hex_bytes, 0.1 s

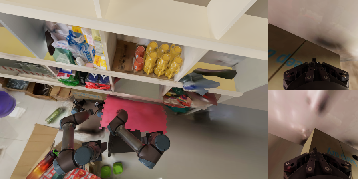R -303 1749 450, -8 74 67, -94 16 -29, 0. L -588 1811 493, 6 72 70, -95 25 -17, 0. Camera 1923, 7 93 35, 100 -7 0

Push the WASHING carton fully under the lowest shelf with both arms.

7EB7F280B800800800FFF7E47F08097FC7F9805FF0
